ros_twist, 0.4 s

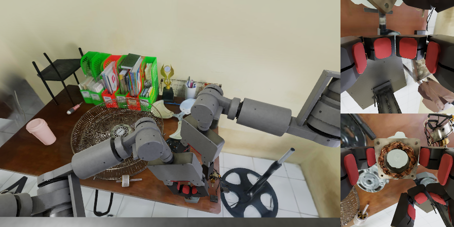R 532 -108 52, 1 4 -100, -75 -66 -3, 83. L 401 -107 37, -9 -40 -91, -23 -88 41, 0. Base. Camera 133 -3 799, 72 1 -70, 0 -100 0

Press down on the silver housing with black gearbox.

right_twist: {linear: {x: 0.000, y: 0.000, z: 0.000}, angular: {x: 0.00, y: 0.00, z: 0.00}}
right_gripper: {position: 0.087}
left_twist: {linear: {x: 0.000, y: 0.000, z: 0.000}, angular: {x: 0.00, y: 0.00, z: 0.00}}
left_gripper: {position: 0.000}
cmd_vel: {linear: {x: 0.000, y: 0.000}, angular: {z: 0.000}}
